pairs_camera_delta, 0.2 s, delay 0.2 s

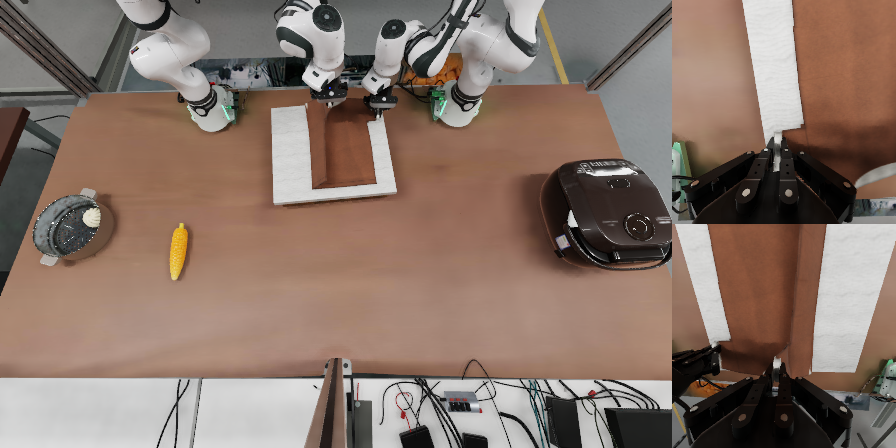R -24 -443 1037, 0 14 99, -99 12 -1, 12. L 168 -443 1156, 1 33 94, -100 -2 2, 12. Camera 1052, -1 -33 -94

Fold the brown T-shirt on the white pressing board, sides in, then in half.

R: position x=-25 y=+21 z=+44 rotation rx=-1.8 ry=-1.4 rz=-4.3 grip=-12 | L: rotation rx=-0.1 ry=+0.0 rz=+0.1 grip=-12
